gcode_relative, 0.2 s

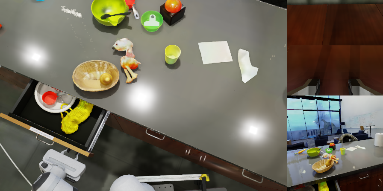R 233 325 -81, 76 -41 -50, 47 88 -1, 38. Camera 146 -22 1004, 31 -2 -95, -8 -100 0

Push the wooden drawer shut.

G91 G1 X24.8 Y-13.3 Z0.1 A0.0 B0.0 C0.0 S38.3
